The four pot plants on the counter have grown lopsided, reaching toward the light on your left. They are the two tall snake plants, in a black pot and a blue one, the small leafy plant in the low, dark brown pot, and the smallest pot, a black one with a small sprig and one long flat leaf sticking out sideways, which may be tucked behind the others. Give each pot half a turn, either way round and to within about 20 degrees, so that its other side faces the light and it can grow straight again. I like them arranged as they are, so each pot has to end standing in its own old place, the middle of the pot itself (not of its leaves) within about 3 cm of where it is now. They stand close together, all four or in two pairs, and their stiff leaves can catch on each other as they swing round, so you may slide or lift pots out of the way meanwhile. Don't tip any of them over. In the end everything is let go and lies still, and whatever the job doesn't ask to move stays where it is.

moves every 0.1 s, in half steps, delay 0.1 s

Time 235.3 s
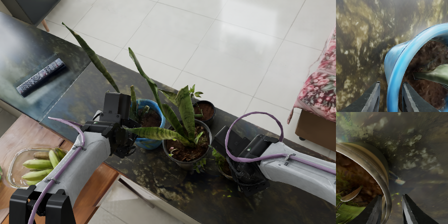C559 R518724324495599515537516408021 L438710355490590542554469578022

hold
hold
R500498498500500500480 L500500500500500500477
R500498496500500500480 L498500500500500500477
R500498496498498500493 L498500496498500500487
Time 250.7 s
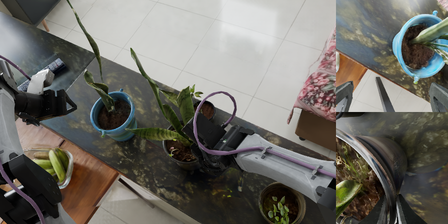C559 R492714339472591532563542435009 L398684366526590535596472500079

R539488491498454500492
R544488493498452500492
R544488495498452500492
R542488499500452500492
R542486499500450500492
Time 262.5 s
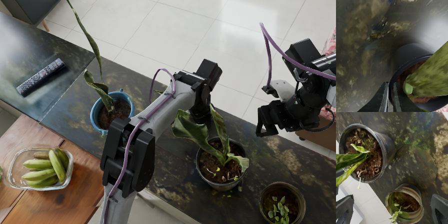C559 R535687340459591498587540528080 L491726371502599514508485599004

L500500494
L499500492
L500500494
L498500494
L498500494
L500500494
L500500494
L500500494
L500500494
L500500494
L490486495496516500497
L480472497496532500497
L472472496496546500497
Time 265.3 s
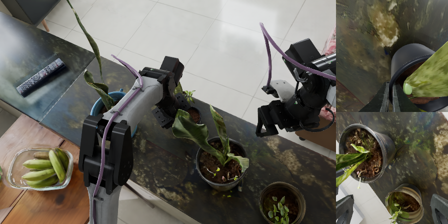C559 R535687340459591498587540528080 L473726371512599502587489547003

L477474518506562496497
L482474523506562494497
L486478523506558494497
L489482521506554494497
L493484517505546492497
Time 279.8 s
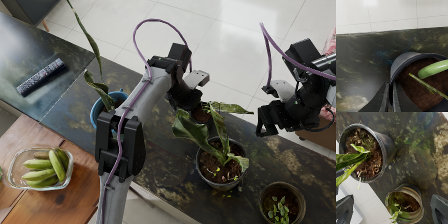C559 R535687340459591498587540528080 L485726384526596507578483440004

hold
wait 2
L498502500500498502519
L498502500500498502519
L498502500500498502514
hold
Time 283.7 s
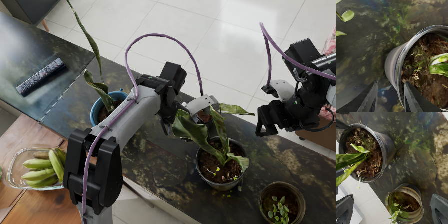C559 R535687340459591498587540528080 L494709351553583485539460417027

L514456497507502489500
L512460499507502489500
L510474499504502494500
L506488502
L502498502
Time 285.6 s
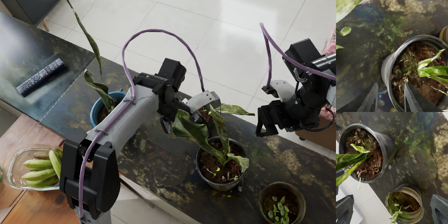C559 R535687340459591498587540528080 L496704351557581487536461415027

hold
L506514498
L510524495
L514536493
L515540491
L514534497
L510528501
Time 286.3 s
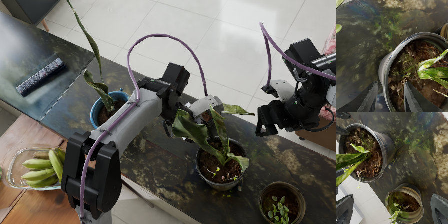C559 R535687340459591498587540528080 L498708349557581486534461415027

L506524504
L506526502
L506528500
L506528500
L504524500
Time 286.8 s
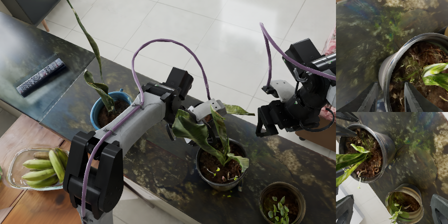C559 R535687340459591498587540528080 L499711348557581486534461414027

L502518502
L502512502
L500510502
L500510500
L498510500
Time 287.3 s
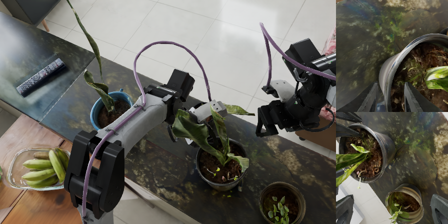C559 R535687340459591498587540528080 L500713348558581487535461415027

L498508500500498502491
L500504500500500500491
L500500500502500500494
hold
hold
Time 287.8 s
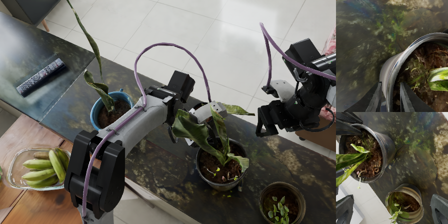C559 R535687340459591498587540528080 L500714348557581487536461415018

hold
L500496500500500500481
L500496500500500500481
L498496502502500500491
L498496502500500500491
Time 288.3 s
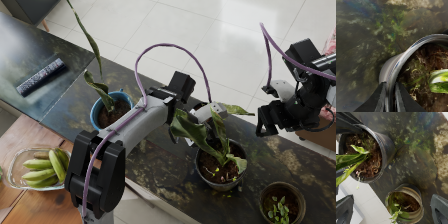C559 R535687340459591498587540528080 L500714348557581487536461415009

L498496500500500500492
hold
hold
hold
hold
hold
hold
L502496502
L500496502
L500496502
L500496502
hold
L502496502
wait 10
L490498503502488498492
L478498504502474498492
L466498500500462500492
L460498503498454500492
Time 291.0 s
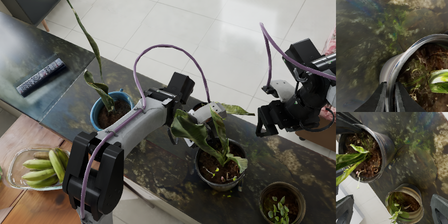C559 R535687340459591498587540528080 L499714348557581490540462417008

L458498505498452498492
L458498505498450498492
L456496507498446498492
L456496507498446498492
L457496509500444498492
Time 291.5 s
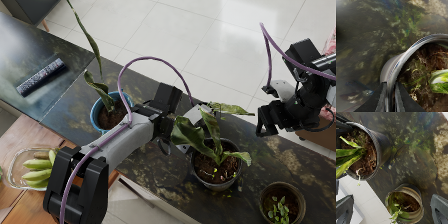C559 R535687340459591498587540528080 L492714347557582504559463428008

L455496511500442498492
L455496511500440498492
L453496513500440496492
L453496513502438496492
L453496515502438496492
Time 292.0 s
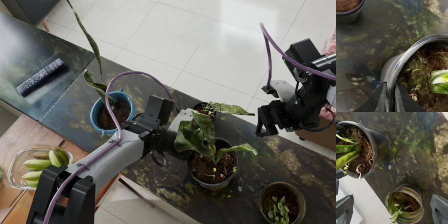C559 R535687340459591498587540528080 L486714345553582518576463446008

L455496515502438496492
L457494515502438496492
L457494513504436498492
L459494513504436498492
L459494513506436496492
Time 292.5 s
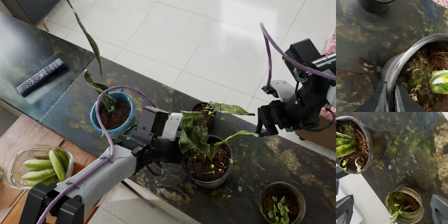C559 R535687340459591498587540528080 L480714343546583531588464469008

L459494513506434496492
L459494513508434495492
L459494515508434497492
L459494515508432495492
L457494515508432497492
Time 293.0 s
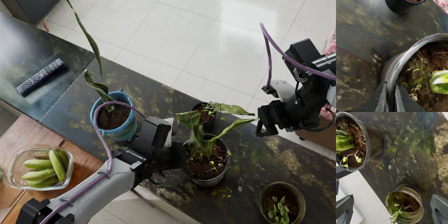C559 R535687340459591498587540528080 L477714341535584541593464493008

L455494515510430497492
L455494515510430497492
L453494513510428497492
L453494513512428499492
L453494511512426499492
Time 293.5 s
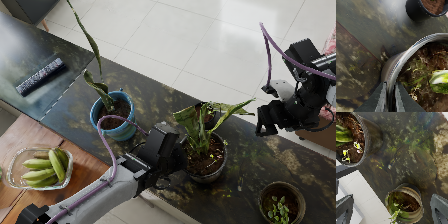C559 R535687340459591498587540528080 L475714339523584548592465518008

L453494511512426501492
L453492513512426501492
L453492513512426501492
L457492515512428503492
L459492517512428503492
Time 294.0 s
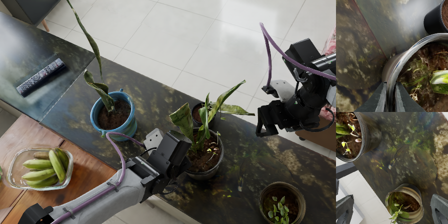C559 R535687340459591498587540528080 L473714337507585552583466544008

L461492521514442503492
L459492521514454505492
L459492521516464505492
L463492523516470505492
L467492522514474505492
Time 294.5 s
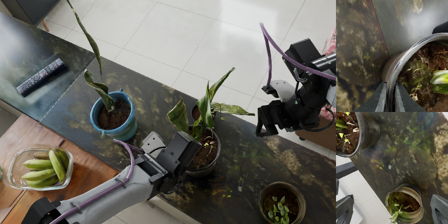C559 R535687340459591498587540528080 L472714336498585552574466558008

L469492522514476505492
L471492522514478505492
L475492520514482505492
L479492517512488505492
L481492517513492507492
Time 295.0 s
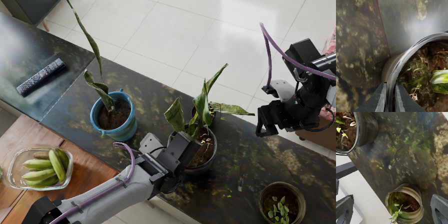C559 R535687340459591498587540528080 L470714337494585553570465563008

L483492517511494507492
L487492515510494505492
L489492513510496505492
L493492511508498503492
L497494508506500504492
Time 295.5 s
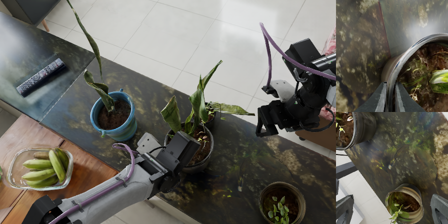C559 R535687340459591498587540528080 L468714338491583554568465565008

L500494506
L500494504
L502494504
L502494504
L504496504
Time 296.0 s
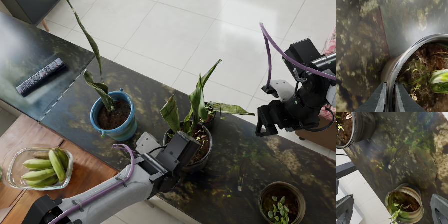C559 R535687340459591498587540528080 L467714339489582556568465565008

L504496502
R500502496503512490460 L504496502502502498520
R498502494506524477460 L504496502502502498520
R497502484508536469469 L503478488498504498515
R497492480512542467488 L509474457484510495500
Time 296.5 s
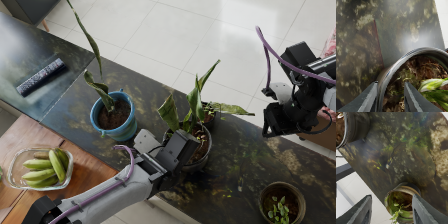C559 R534689338464593498591535523039 L466710342485576563566460564026

R505488482514544471494 L510458439480512495500
R511488485514544475500 L507450427476512496500
R513492485512542475500 L502458414472510500500
R512494493511532483500 L498492420466510502500
R509494489511532483500 L474508440462506507508
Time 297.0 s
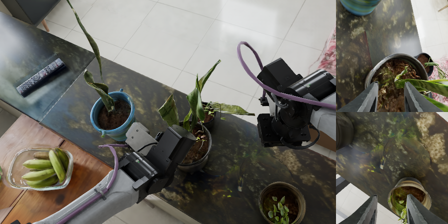C559 R533689333480598507598520506030 L466694341488572569565453560027

R513496485511532483500 L451512461461504509508
R508494477513534479500 L436502474461504509500
R509490483511526485500 L460506471462510505500
R511492483513528483500 L470504466460516503500
R515496481513532483500 L472504466456518505500
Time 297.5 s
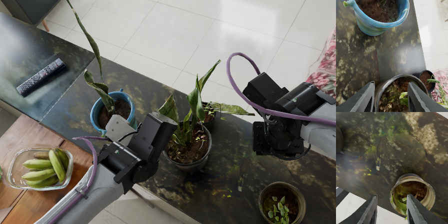C559 R532690329492599512599509489030 L455685342479572566562458566034

R514498475513534479500 L460496473456516505500
R513494481511526483500 L480508467458518501500
R517496481513528483500 L488512471454522503500
R519500479513532479500 L490512479448526506500
R516504471512534477500 L481500491446526508500
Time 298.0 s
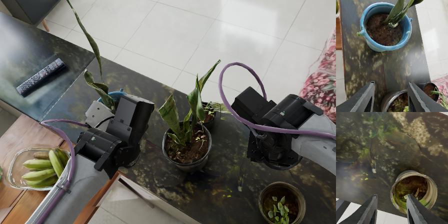C559 R531691325503599516597501475030 L444675346473574562564466569034

R512506471514536475500 L493510509445530512500
R516516473514540471500 L508528522441536514500
R519520479512538471500 L519544521441536512500
R515530485510538469500 L528564526443536512500
R513532487512538469500 L532572528445534512500
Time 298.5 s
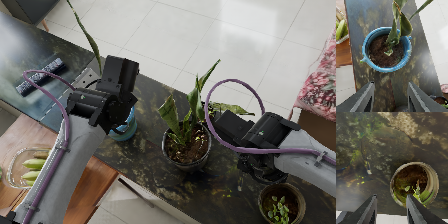C559 R529693320515597520591494459030 L438668357465576555571483569034

R509530489512536469500 L535576538449534514500
R502530494514534469500 L531584540451530515500
R498530500516534471500 L527592538455528515500
R496536500516534469500 L527594536457526515500
R504522500512526475500 L525578516462522507500
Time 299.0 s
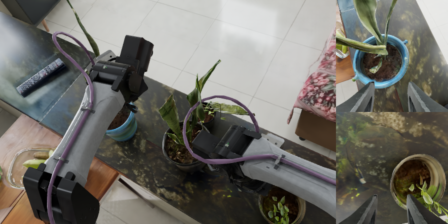C559 R526703317535592517578482440030 L440676372457578546580508560034

R516530501511518479500 L525578520466520506500
R526540502511514481500 L524584522466520506500
R530554504509512481500 L526592532466520508500
R524552504507508481500 L525592520466516504500
R517534507507504485500 L519590507468514500500
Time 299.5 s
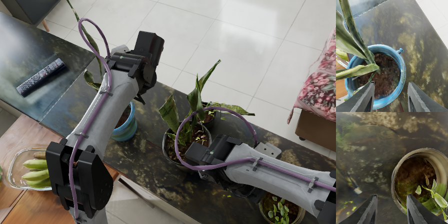C559 R527711316544589515569478431030 L440685382450575544582524553034

R513512509507502489500 L514582495474512494500
R515502507507500491500 L511578491475510492500
R517500507505500490500 L513584485473510492500
R516500505505500490500 L517586481471510490500
R516498505505500490500 L521588481469510490500
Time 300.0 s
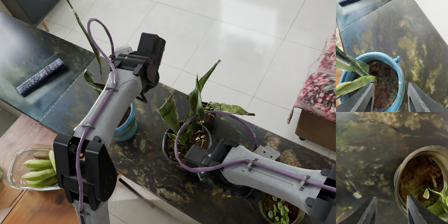C559 R527714316544588515567478429030 L438689387447572544581528551034

R516498503503498490500 L519588479469510490500
R514500501501498490500 L518588477469510490500
R510500497499500492500 L518588475469510488500
R508500495 L518586477469510488500
R506500496 L520580475469510488500
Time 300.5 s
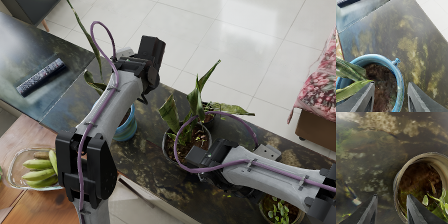C559 R528714317548586517566478429030 L437692388446572544581530550034

R502498496 L522578472469508488500
L524574468469508488500
L526574468469508486500
L526572468469508486500
L526572468469508486500
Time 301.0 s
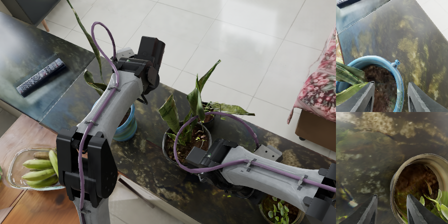C559 R529714317549585517566476429030 L437694389446571544581530550034

L526566468471508486500
L524550470477508486500
L523530478485506485500
L521514488491504487500
L516506497497504490500
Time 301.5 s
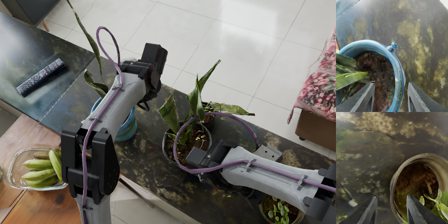C559 R529714317549585517566476429030 L438702385448577536583534545034

L512500501500502494500
L506496504
L502494504
L500494504
L500492504
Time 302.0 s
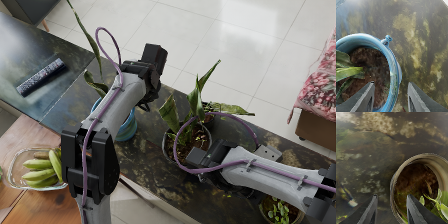C559 R529714317549585517566476429030 L439703384451580535584532543034

L498492504
L498494504
L500494504
L500494504
L498494504
L498494504
L500496502
L498496502
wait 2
R504516500 L494510504
R508528499 L488520507
R510528499 L488522505
R510534499 L488532501
R508532503 L484536499
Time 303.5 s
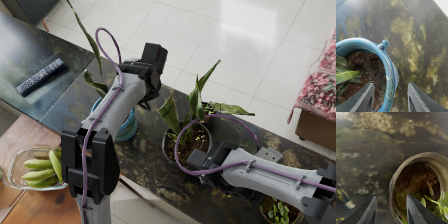C559 R530716316549585516566476429030 L440703386452579538584530544034

R510532503 L482536499
R510530503 L482534499
R508528503 L484534499494502500500
R508526503 L484538497494502502500
R510526503 L484542495492502503500
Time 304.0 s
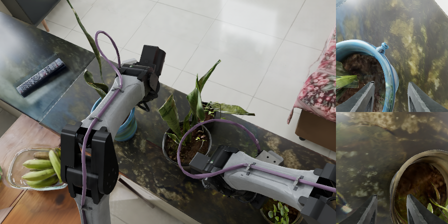C559 R530721316549586517566476429030 L438706387452579539584530545034

R512528503 L484542495492500501500
R510522503 L488534497494500500500
R510518503500498500495 L490532495492500501495
R508512505500498500495 L491532493492502501495
R510510503 L491532491490502501500
